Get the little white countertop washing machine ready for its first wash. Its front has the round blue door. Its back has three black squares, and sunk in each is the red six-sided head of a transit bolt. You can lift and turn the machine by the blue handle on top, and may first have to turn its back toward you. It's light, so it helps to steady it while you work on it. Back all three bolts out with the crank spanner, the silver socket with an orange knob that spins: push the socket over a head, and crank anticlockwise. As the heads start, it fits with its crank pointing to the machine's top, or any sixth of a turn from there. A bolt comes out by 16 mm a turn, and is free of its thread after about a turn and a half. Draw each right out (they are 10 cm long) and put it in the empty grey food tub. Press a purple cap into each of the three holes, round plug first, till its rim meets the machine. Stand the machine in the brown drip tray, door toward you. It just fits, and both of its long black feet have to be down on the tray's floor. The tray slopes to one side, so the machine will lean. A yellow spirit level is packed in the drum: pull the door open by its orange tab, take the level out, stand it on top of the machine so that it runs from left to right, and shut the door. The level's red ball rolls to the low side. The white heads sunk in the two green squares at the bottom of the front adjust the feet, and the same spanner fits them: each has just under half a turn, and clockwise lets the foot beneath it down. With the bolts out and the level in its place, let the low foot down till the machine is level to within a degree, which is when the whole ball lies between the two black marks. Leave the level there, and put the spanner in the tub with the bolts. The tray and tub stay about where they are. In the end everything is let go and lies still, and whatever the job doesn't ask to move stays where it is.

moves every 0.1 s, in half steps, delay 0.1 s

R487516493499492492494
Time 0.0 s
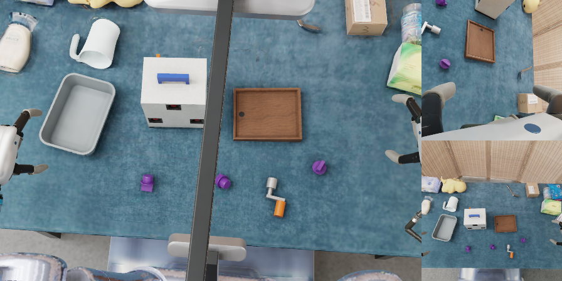C572 R584737335449571548498443582096e615681254 L412749331552575541493457590094e375682261

R475534484501484484494
R460548477501478480493
R456552475501476478494
R467536482501482484500
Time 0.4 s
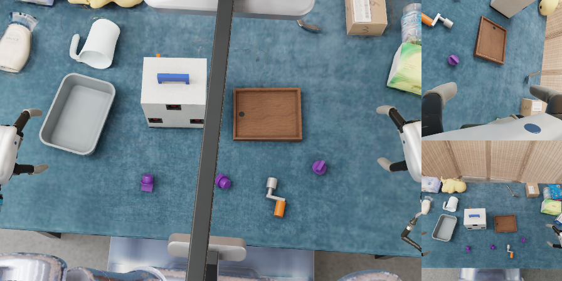C572 R578745331454578542479445581088e614685255 L412749331552575541493457590094e375682261

R467538480501482484495
R460548477501478480495
R465540480499482484500
R467538482499482484494
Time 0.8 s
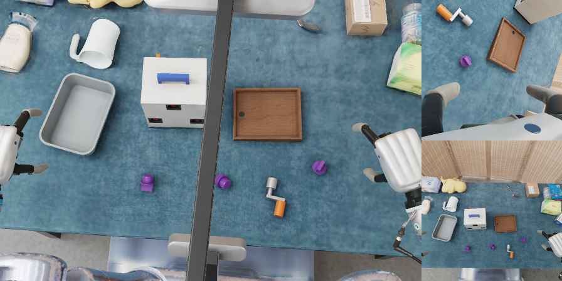C572 R572753327459584537462448577083e614689257 L412749331552575541493457590094e375682261

R462546476501478480494
R467540480499482484500
R467540480499482484494
R460548477501476478494
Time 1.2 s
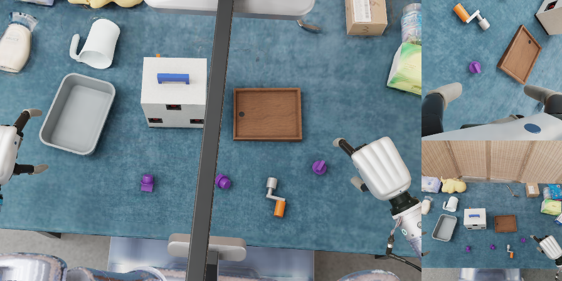C572 R566761324467588533446454570074e613692259 L412749331552575541493457590094e375682261

R465540480499480484500
R467538480499482484494
R462548476501478478494
R466540478499482484500
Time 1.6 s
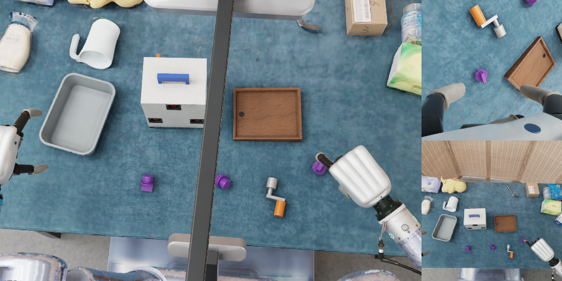C572 R559770319475593529430463561066e611695262 L412749331552575541493457590094e375682261

R467540480499482484494
R462548476501478478494
R466538478499482484500
R464538478499482484495
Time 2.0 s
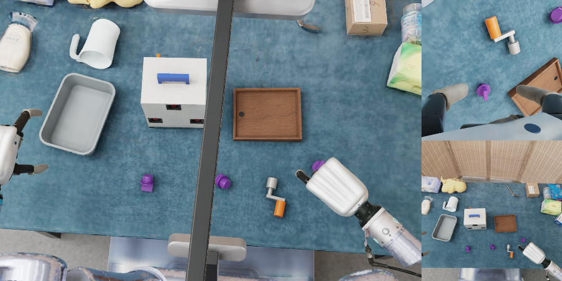C572 R552778315484595526419472551061e610697266 L412749331552575541493457590094e375682261

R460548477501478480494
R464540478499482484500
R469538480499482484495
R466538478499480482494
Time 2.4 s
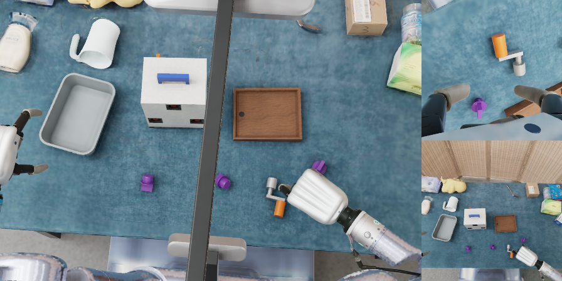C572 R546786312494596526410483540053e608699269 L412749331552575541493457590094e375682261

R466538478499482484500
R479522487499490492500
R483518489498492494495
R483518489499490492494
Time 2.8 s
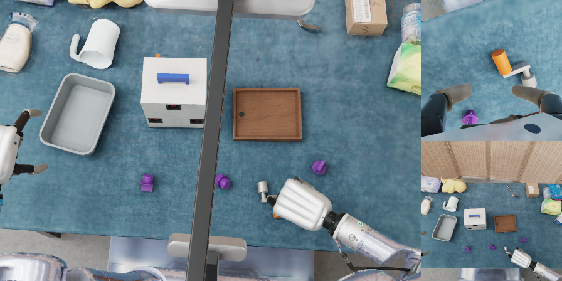C572 R542792309499597525405491531047e607701272 L412749331552575541493457590094e375682261

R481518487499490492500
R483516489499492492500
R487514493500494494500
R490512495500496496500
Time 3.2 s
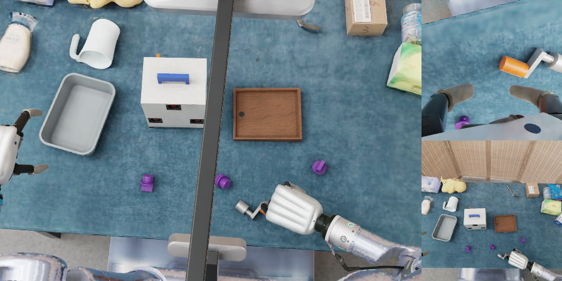C572 R539795307503597525403497525045e605702274 L412749331552575541493457590094e375682261

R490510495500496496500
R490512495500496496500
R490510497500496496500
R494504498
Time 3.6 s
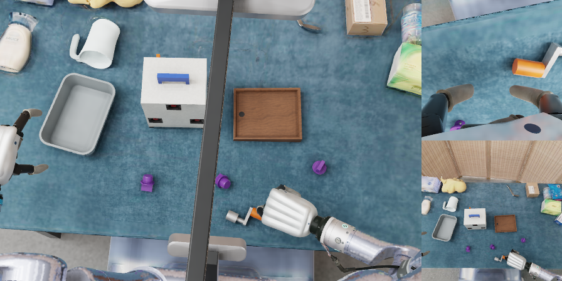C572 R537798306506597525403500523045e605702274 L412749331552575541493457590094e375682261

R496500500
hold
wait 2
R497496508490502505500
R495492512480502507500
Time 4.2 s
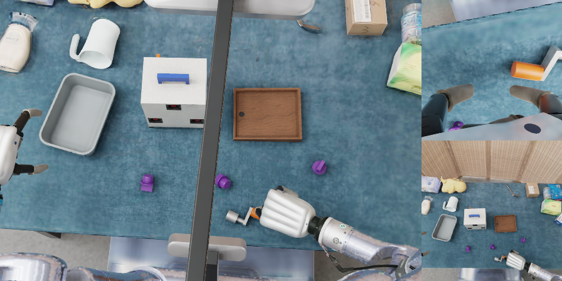C572 R536797306504598521403499523045e604702276 L412749331552575541493457590094e375682261

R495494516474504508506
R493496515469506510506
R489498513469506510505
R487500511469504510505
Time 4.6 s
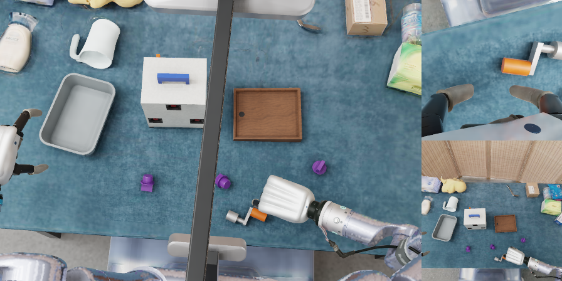C572 R534796308497600499404497528045e601698284 L412749331552575541493457590094e375682261

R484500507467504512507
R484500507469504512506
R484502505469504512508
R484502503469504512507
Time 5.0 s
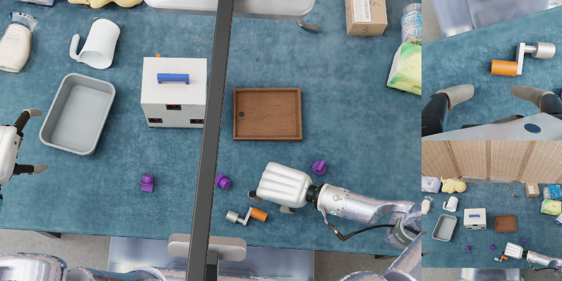C572 R531796310486595474406496534048e595698291 L412749331552575541493457590094e375682261

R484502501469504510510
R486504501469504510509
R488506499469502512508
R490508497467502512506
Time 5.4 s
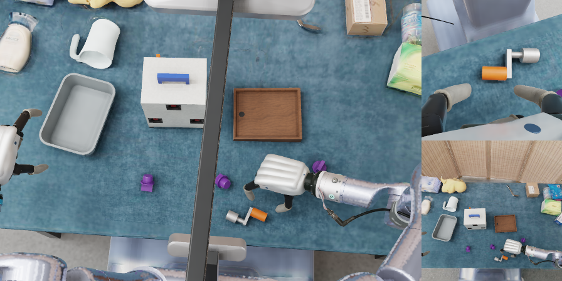C572 R528796311476584452408497540055e589701295 L412749331552575541493457590094e375682261

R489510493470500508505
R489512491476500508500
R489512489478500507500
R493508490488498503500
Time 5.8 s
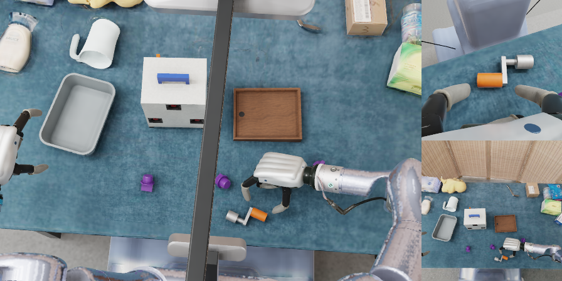C572 R526798310470571437409499542056e584707296 L412749331552575541493457590094e375682261

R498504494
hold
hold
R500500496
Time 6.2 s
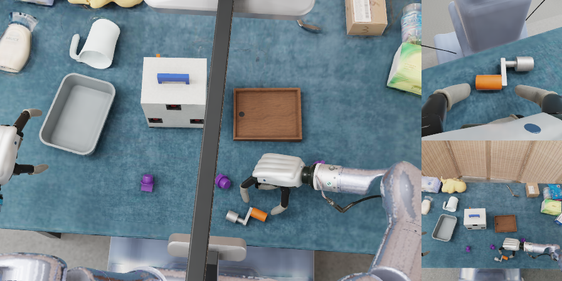C572 R526799310471571436409500541056e583709296 L412749331552575541493457590094e375682261

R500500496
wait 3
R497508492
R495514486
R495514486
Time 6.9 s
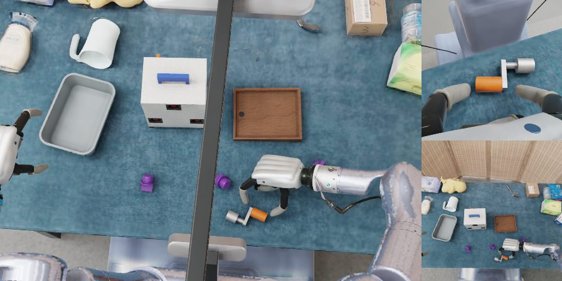C572 R525800308471571435409500541056e582709295 L412749331552575541493457590094e375682261

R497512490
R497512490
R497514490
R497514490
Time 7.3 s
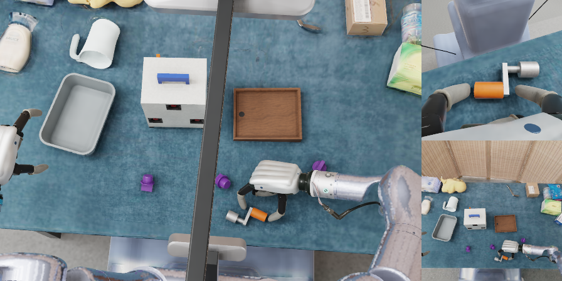C572 R525802306471570435409500541056e582711294 L412749331552575541493457590094e375682261

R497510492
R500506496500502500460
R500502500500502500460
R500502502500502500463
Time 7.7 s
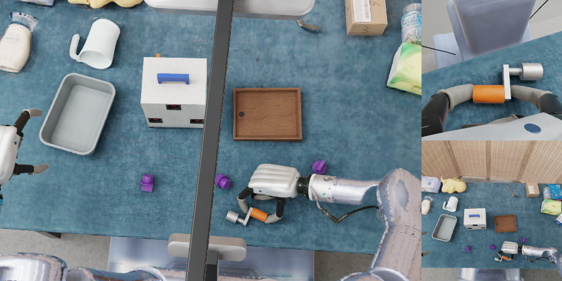C572 R524803305471570435409500541042e582712294 L412749331552575541493457590094e375682261

R500500502500500500463
R500500502500500500463
R500500502
hold
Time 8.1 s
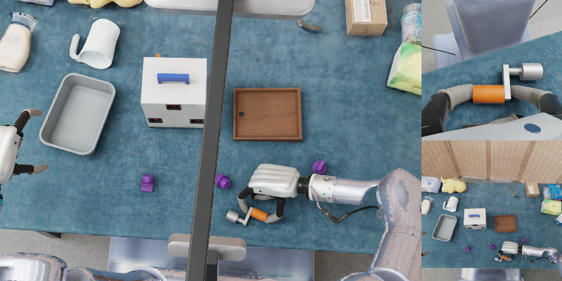C572 R524803305471570435409500541042e583711294 L412749331552575541493457590094e375682261

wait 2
R494476504502504500490
R487452509502508500490
R468452526498522500490
R454466539498532500490
R462478529498526500490
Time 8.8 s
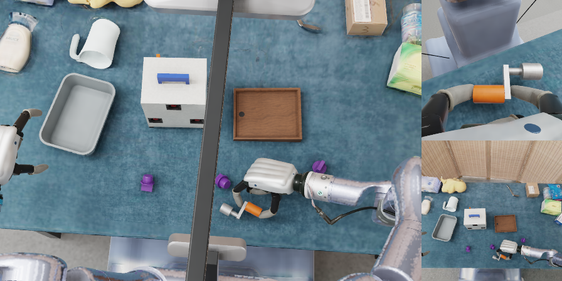C572 R518796309463571440415499552042e586704296 L412749331552575541493457590094e375682261

R462478527498526500490
R452478531498532500490
R460478525496526502490
R458486525496528502490
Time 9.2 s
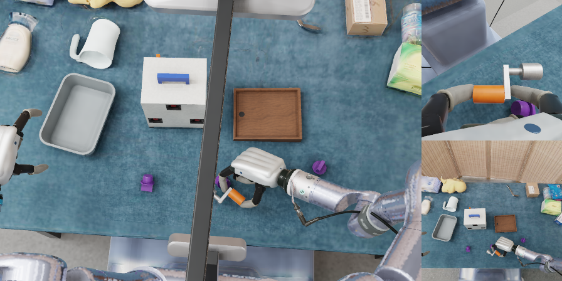C572 R509791314453571448425499566042e589703294 L412749331552575541493457590094e375682261

R448490534500534500490
R453488521494526504490
R453498521492528507490
R448510534498534502490
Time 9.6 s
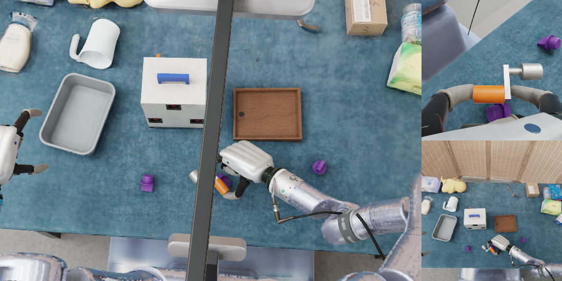C572 R501791321446573459439499579042e589709291 L412749331552575541493457590094e375682261

R453502521494526506490
R455510523494526506490
R456520533500530502490
R459514523498524504490
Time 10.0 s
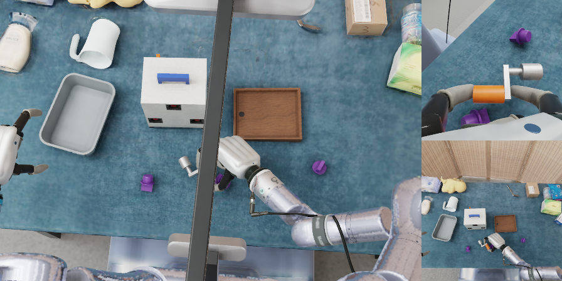C572 R492794327437572470456499590042e582718288 L412749331552575541493457590094e375682261

R465514518498520502490
R473518522500520500490
R473516514498518502490
R479512511498514502490
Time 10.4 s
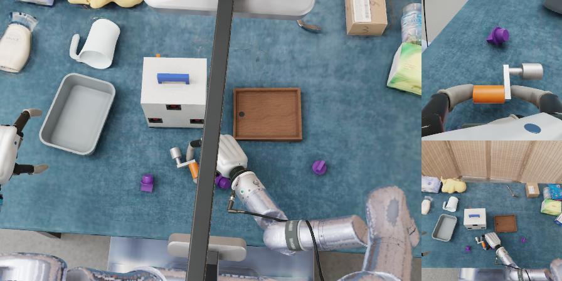C572 R486798330433571478469500595042e574725287 L412749331552575541493457590094e375682261

R486506507500508502490
R492508505
R496512504e483500509
R496514502500502500490e481498511
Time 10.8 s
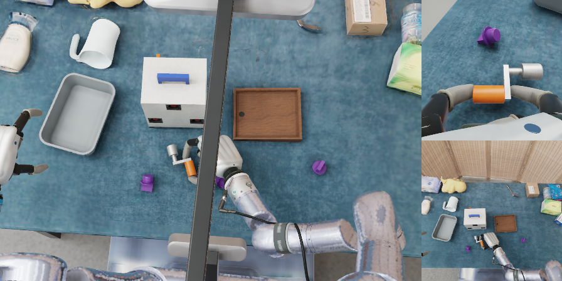C572 R484800332431570481472500596042e570728286 L412749331552575541493457590094e375682261

R498516500
R498514500
R498512500
R498506498500500500522
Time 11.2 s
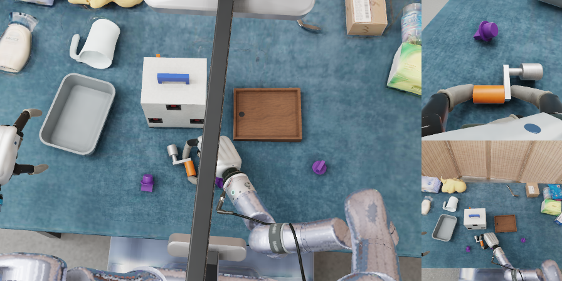C572 R484803332432571481473500596042e567728286 L412749331552575541493457590094e375682261

R498502496500500500522
R500500498500500500518
R500500498500500500506
hold
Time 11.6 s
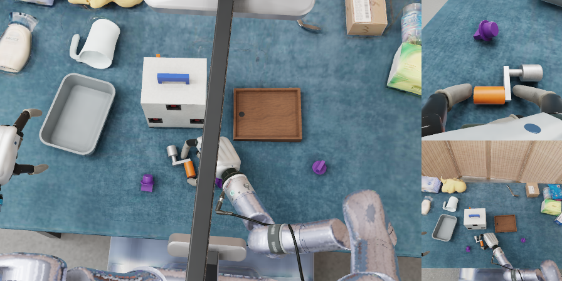C572 R484803332432571481473500596052e568728287 L412749331552575541493457590094e375682262

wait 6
R510474503 L520512499503508510500
R518446505 L540526497505514518500
R519438515510494495506 L558534494507520522491
R513444517517484491506 L562540494508522524491
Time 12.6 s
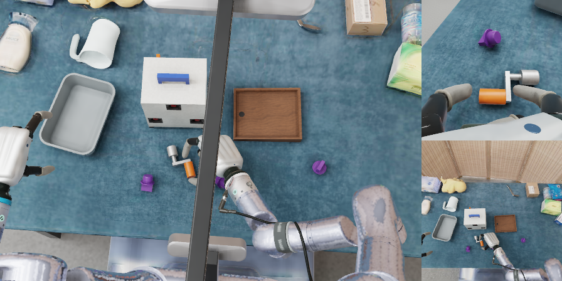C572 R486795332433572481471498596053e571724289 L418753330546580539506453588092e376686263

R505462512512486493505 L544526495503516514500
R503468510513484491507 L544528495503516516494
R499462508517480487507 L552536497508520526494
R499470508513484491506e500468528 L546528495505516516500
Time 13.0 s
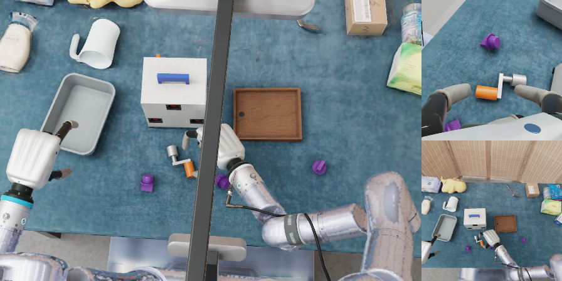C572 R486787333442579481458490590057e574718294 L428760329537585537525452584081e377693265

R497470508513484491508 L544526497503516516493
R499466510519480485508 L552536497506520524493
R497470508515486491506 L544526495503516516500
R497474510513484491506 L544526495503514516500
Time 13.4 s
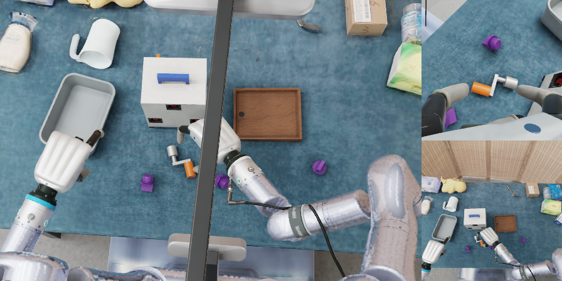C572 R485781335449584484448484584061e575711299 L437766329530588536541454579075e379699268

R495468510517478485506 L554534496508518524500
R497472510515484489505 L548526495505516514500
R495474512513486491508 L546526497503516516489
R493472515517480487508 L554534498506520524489
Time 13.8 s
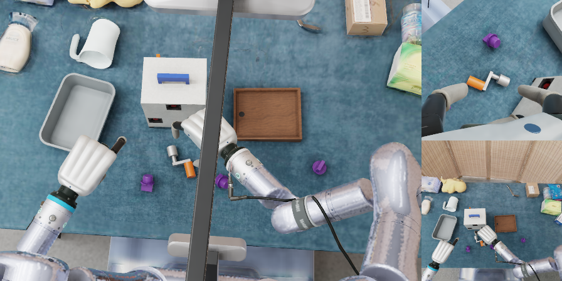C572 R484776336458590487436481575065e574704303 L445771328520590538556458571068e381703271

R493474515515484489506 L548526497503516516500
R493476516513484489507 L544526497505516516493
R491474521515480487506 L554534498508520524492
R493476518515484489505 L548526497503516516500
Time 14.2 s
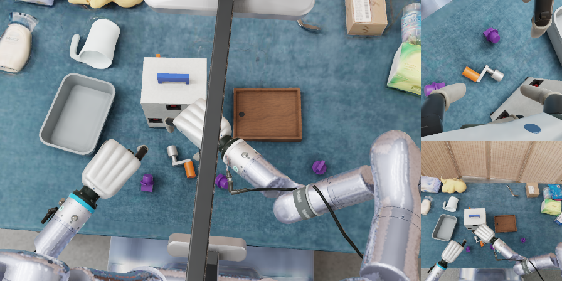C572 R483771339468594492425480563070e573697306 L456778328511591540571465561055e384708275

R493476522515484489509 L548526497503514516500
R492474527517480485509 L554532500508518524500
R496478526513484489506 L548526497503516516500
R494476528513482489506 L546528497503514516490
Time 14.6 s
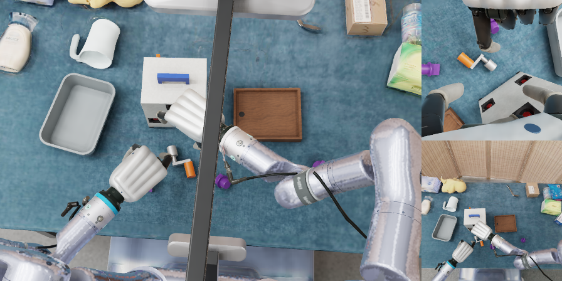C572 R481766343476597498417480552075e571690309 L465783327504591542581473551055e388712279

R492474535517478485506 L554536498506518524490
R492476531515484489505 L546528495501516516500
R494478532515484489507 L544530497501516516500
R493474539517478485507 L550538501506520526500
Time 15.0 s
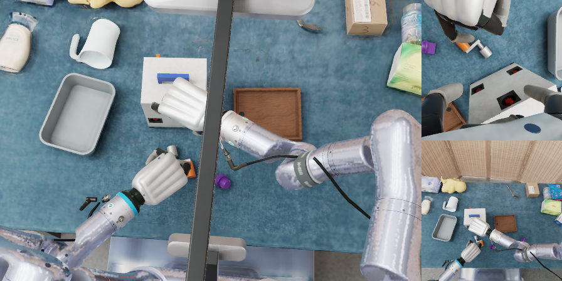C572 R480763349484599504409483539078e570683310 L474790327495589545590484541045e393716283

R496476534515484489505 L544528497503516516500
R496476536517482489507 L542532497503514516500
R495478538517478485508 L544540501508518524500
R497478538517484487506 L540530495501514516500
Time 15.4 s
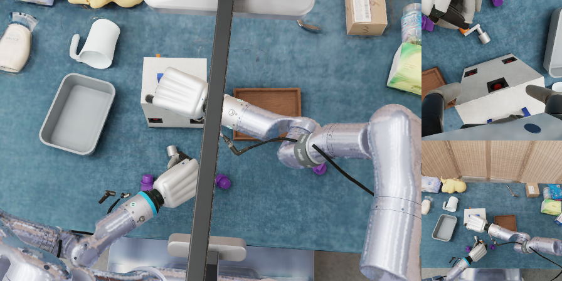C572 R478758356491599513404488524083e567678311 L483797327487585551596498528045e399720287

R498482534515484489505 L516512499500506504500
R498484534513482489500 L504504500
R499482538517484487500
R498486524513490491500
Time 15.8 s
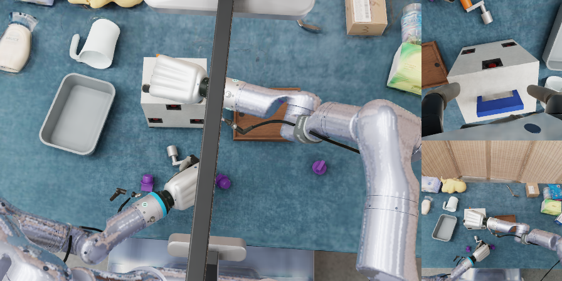C572 R478755362496598521401493513084e562674312 L485799327487585551597499525045e401721289

R497490518510490493500
R497492518508490495500
R497492518510490495500
R497494512508492495500
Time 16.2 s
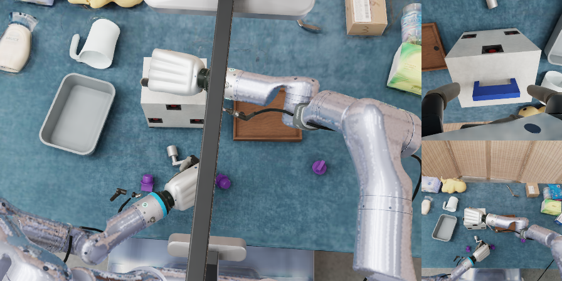C572 R478753366498596526400496507084e558672312 L485799327487585551597499525045e401721289

R497494512506494496500
R495494512506494496500
R495494514506492496500
R497494508504494498500
